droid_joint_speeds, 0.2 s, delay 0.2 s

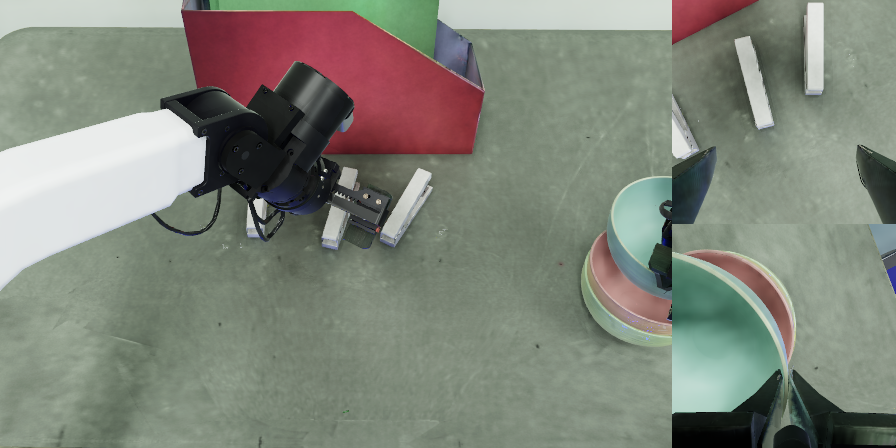R joints -2 74 72 -79 2 117, 236 -321 170, 11 -6 -99, -86 49 -12, 3. L joints -45 98 83 -42 -9 -12, 341 13 154, 47 -26 -84, -49 -87 0, 87. Camera -111 -6 691, 62 1 -78, 2 -100 0

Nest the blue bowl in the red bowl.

[0.00, 0.00, 0.00, 0.00, 0.00, 0.00, 1.00, 0.00, 0.00, 0.01, -0.01, 0.00, 0.00, 0.00]
